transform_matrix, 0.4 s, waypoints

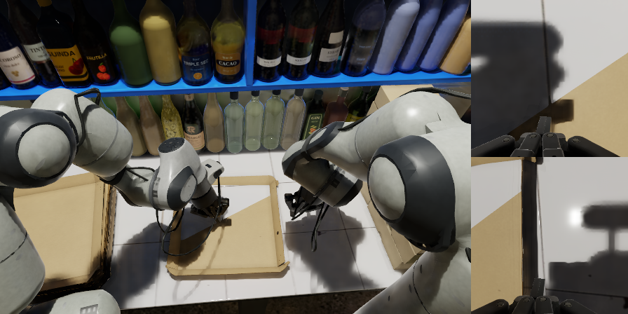R 395 -212 74, 3 31 -95, 0 -95 -31, 0. L 401 28 34, -7 -30 -95, 0 -95 30, 0. Camera -110 -21 962, 64 -1 -77, -2 -100 0
right matrix: 1.000 -0.003 0.025 0.395 -0.010 -0.952 0.307 -0.212 0.023 -0.307 -0.951 0.074; gripper: 0.000
left matrix: 0.998 0.002 -0.066 0.401 -0.018 -0.953 -0.302 0.028 -0.063 0.302 -0.951 0.034; gripper: 0.000

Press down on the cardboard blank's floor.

right matrix: 1.000 -0.004 0.027 0.395 -0.012 -0.951 0.308 -0.213 0.025 -0.308 -0.951 0.074
left matrix: 0.997 0.007 -0.072 0.400 -0.015 -0.952 -0.307 0.025 -0.071 0.307 -0.949 0.032
